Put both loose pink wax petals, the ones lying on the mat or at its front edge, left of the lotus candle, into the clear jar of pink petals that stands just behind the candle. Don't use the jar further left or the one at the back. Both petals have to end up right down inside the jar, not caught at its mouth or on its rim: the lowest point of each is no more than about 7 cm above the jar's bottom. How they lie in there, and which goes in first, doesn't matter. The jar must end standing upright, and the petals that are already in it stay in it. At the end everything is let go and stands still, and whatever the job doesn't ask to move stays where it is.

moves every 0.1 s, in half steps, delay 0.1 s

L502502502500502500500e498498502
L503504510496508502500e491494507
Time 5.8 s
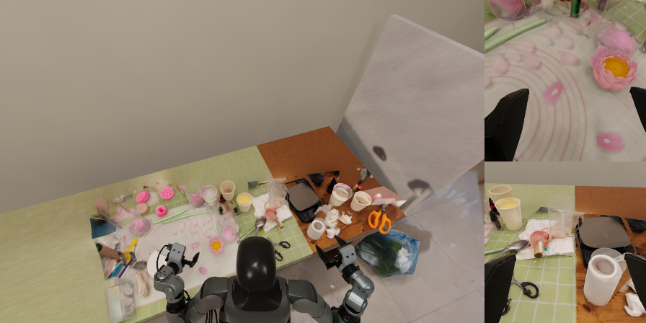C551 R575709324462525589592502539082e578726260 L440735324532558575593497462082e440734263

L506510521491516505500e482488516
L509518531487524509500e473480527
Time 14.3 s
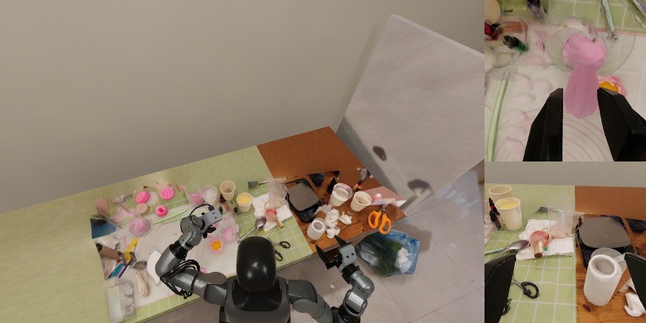C551 R575709324462525589592503539082e578726260 L465727346538588530545511411026e430701300

L502492502
hold
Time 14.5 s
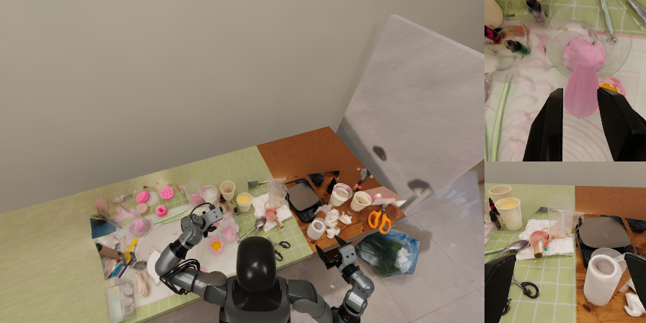C551 R575709324462525589592503539082e578726260 L466726346538588529544511411026e430699300

L498492504
L497490506
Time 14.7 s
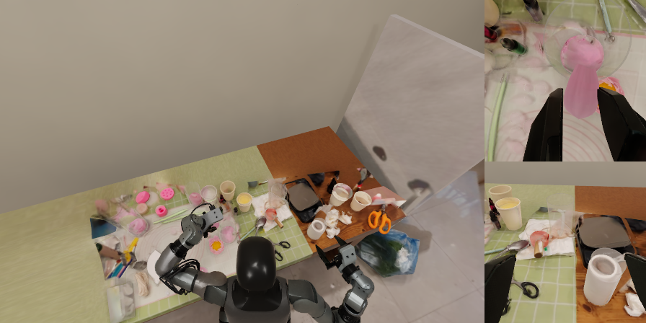C551 R575709324462525589592503539082e578726260 L466727346538588528544510411026e430699300

L497490506
L497490506
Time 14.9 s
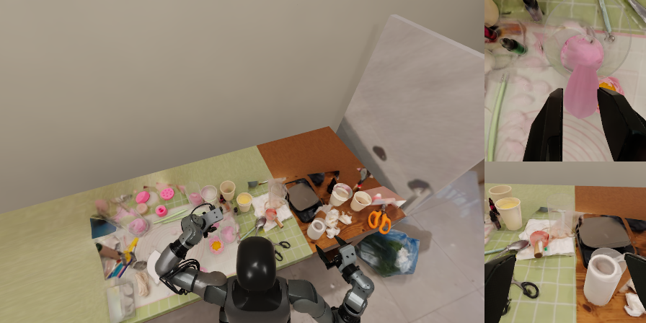C551 R575709324462525589592503539082e578726260 L466727346538588528544510411026e430699300

L497490506
L500490504
L499490506506498501500
L497488506506498501500
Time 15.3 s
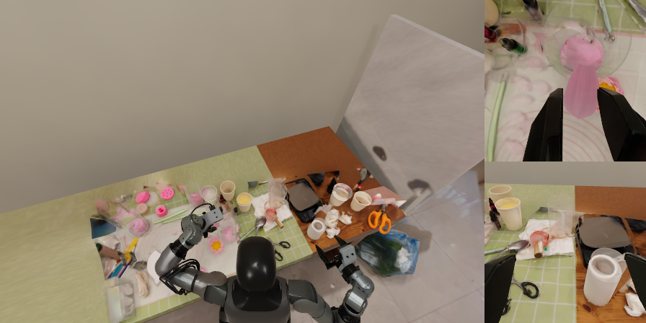C551 R575709324462525589592503539082e578726260 L465727346538588528544510411026e430699300

L499488506
L499488506
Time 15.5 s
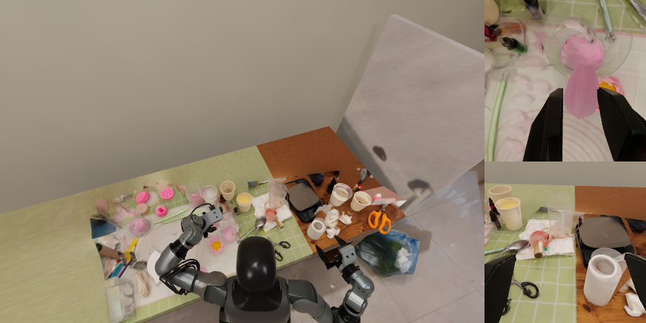C551 R575709324462524589592503539082e578726260 L465727346537588528544510411026e430699300

L500488504
L500490504
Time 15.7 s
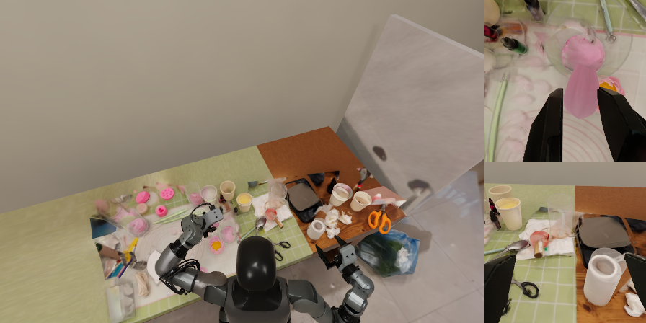C551 R575709324462524589592503539082e578726260 L465727346537588529544510411026e430699300

L500490504
L499488506
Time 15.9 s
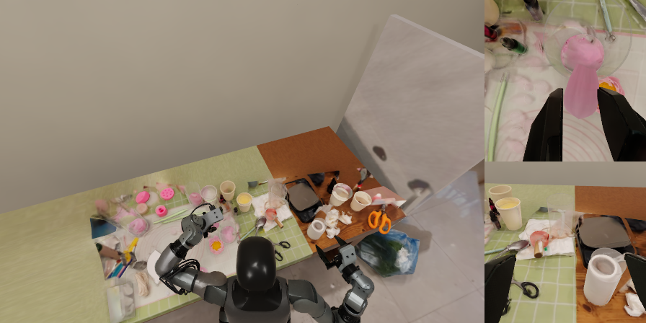C551 R575709324462524589592503539082e578726260 L465727346537588529544510411026e430699300

L499490506
L509490509504504504500
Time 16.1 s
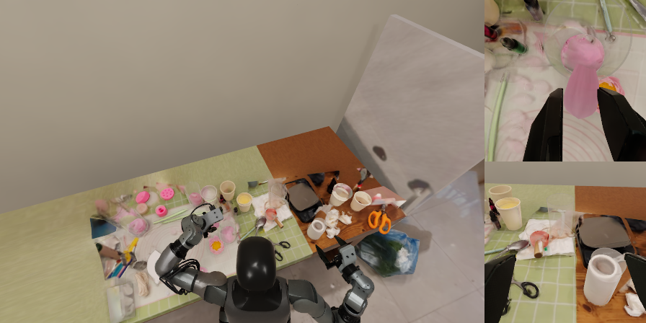C551 R575709324462524589592503539082e578726260 L466727346537588529544510411026e430699300

L521492512501508510500
L527494513498512516500
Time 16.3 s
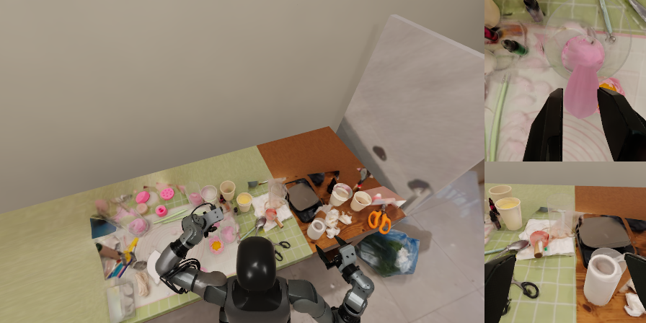C551 R575709324462524589592503539082e578726260 L467726346537588529543511410026e431699302

L515504508497506514500
L511508507494506515500
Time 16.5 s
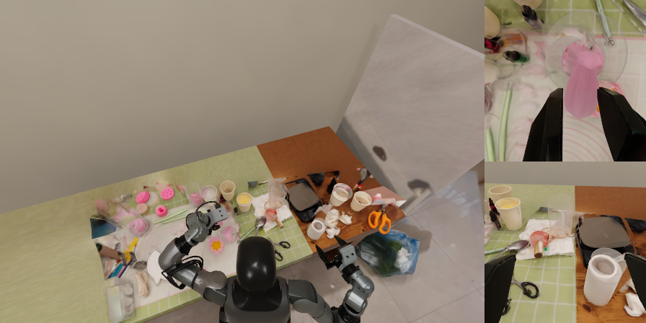C551 R575709324462524589592503539082e578726260 L470726347534590527538513408026e432698305

L519506510496510516500
L527502515496514520500
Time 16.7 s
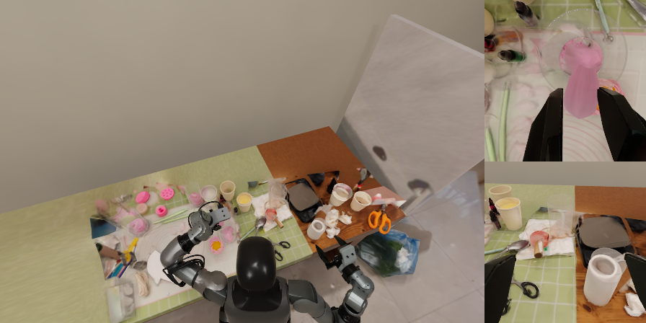C551 R575709324462524589592503539082e578726260 L471727347531592524535512407026e434697308

L517506512496508516500e522472522
L513510511494510517500e520472518
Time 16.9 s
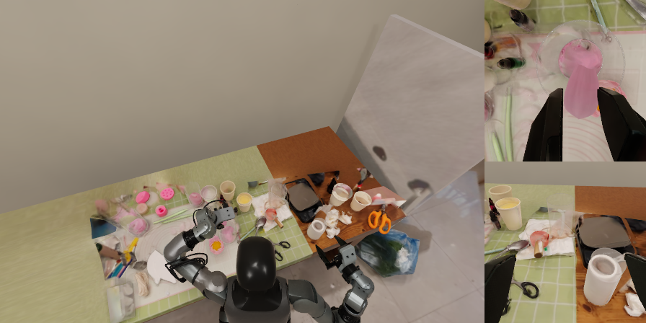C551 R575709324462524589592503539082e578726260 L474727348527594521530513405026e436696311

L514520505490514517500
L517520508492518519500
